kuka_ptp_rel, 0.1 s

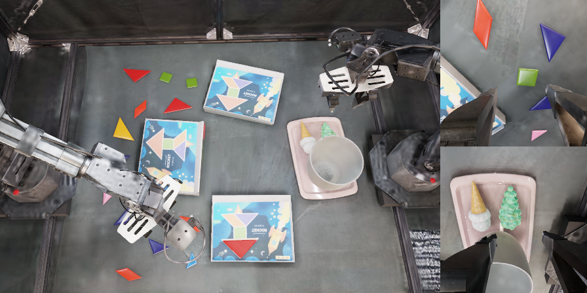R joints -34 -21 40 0 71 50, 127 -281 143, -2 -2 -100, 9 -100 2, 45. L joints -19 4 30 -1 55 20, -114 164 74, -3 1 -100, -77 64 3, 51. Camera -279 25 918, 37 -1 -93, -3 -100 0

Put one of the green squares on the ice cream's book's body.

R: GRIP(45.4)
L: PTP_REL {A1 -0.32, A2 0.23, A3 1.01, A4 0.63, A5 -1.05, A6 0.91}
L: GRIP(51.5)
